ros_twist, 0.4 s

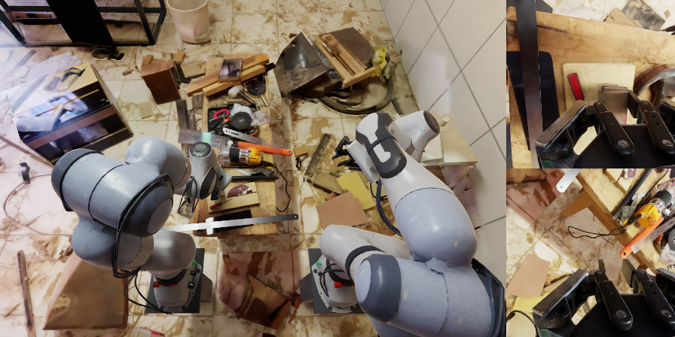R 339 -297 254, 17 44 -88, 65 62 44, 30. L 301 175 44, -1 -1 -100, 98 21 -1, 36. Camera -164 11 1118, 48 0 -88, 0 -100 0

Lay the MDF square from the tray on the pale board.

right_twist: {linear: {x: -0.001, y: 0.002, z: -0.001}, angular: {x: 0.00, y: 0.00, z: 0.00}}
right_gripper: {position: 0.030}
left_twist: {linear: {x: -0.001, y: 0.001, z: -0.001}, angular: {x: 0.00, y: 0.00, z: 0.00}}
left_gripper: {position: 0.000}
